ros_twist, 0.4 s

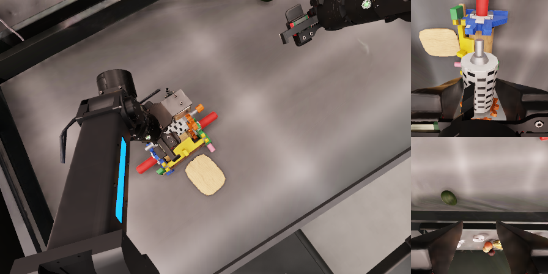R 445 -300 327, 48 -7 -87, 10 99 -2, 46. L 460 22 156, -7 -30 -95, 99 4 -9, 46. Camera 298 22 767, 16 -11 -98, -58 -81 -1

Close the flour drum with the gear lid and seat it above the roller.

right_twist: {linear: {x: 0.001, y: 0.001, z: 0.000}, angular: {x: 0.01, y: 0.00, z: 0.01}}
right_gripper: {position: 0.046}
left_twist: {linear: {x: -0.002, y: 0.002, z: -0.071}, angular: {x: 0.02, y: 0.00, z: -0.01}}
left_gripper: {position: 0.000}
